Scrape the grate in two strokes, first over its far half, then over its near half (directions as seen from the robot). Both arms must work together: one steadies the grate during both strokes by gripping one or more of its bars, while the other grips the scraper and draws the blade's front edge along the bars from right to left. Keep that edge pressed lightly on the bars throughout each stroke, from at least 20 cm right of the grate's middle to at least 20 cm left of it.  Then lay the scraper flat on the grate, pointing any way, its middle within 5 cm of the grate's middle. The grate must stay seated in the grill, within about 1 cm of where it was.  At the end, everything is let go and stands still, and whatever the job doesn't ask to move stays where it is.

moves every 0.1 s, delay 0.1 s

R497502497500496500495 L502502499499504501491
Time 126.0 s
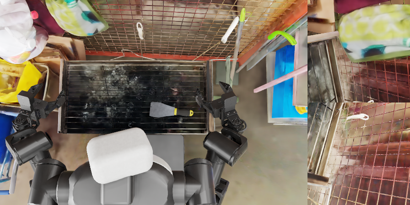C582 R559789310474557578595501531093e552780190 L395792308521559578597498475092e404780190

R494503493500493500495 L503505497498508503491
R493507488500489500491 L503509495496512505483
R491509485500486500493e517488479 L504511494495515506486
R493511483499486500491e522485478 L504511494495517507482
R493511483499486499493 L505512493495517507487
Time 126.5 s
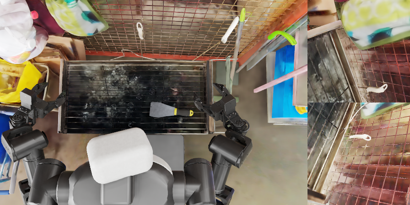C582 R554791305457555571586501551082e557777185 L398796306533566568588504453072e394776189

R491511484499486500491 L505513494495517507483
R490510484499485500493 L505513494495517506488
R491510484500485500491e523485489 L504513494495516506482
R491511484500485500494e524485490 L504513493495516507487
R493514483499486500491 L505513493495517507482e471480510
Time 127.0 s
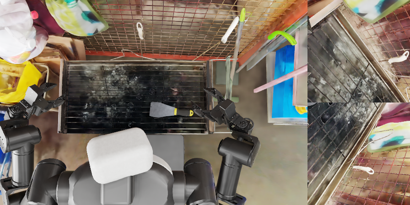C582 R548795297439555557568500573070e566771180 L401801303543575550569509428047e379768191

R491512485499485500494 L504513494495517507488
R489512485499485500491 L503513494494517507483
R489512486500485500494 L504513495494517506487
R490513486500485501491 L503512496495517506482
R491514486499485500493 L503513496495517507487
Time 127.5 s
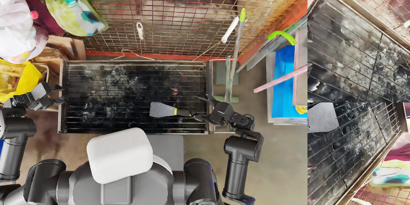C582 R543801289425554538545500589059e573768181 L403807300546584529542508410024e367759198

R491514487500485500495 L503513496495517507492
R491513489500485500500 L503511496496516506500
R494509494499491501500 L501507498497509504500
R495506496500493500500e514494507 L501506498497507503500
R495507494500492500500e516492507 L501507498498509503500
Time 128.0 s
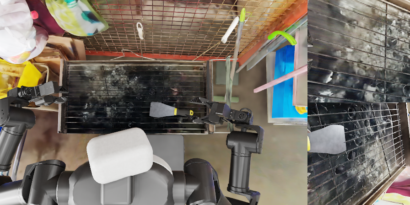C582 R539806284419554521525499597055e578767186 L404812299543589512520504402016e361752207

R496509493499492500500 L500507499498508503500
R497507495500494500500 L500505499498506503500
R498504498500496500500 L500503500499505502500
R498504498500496500500e511493505 L500503500499504501500
R498504497500496500500e512492505 L500504499498504502500
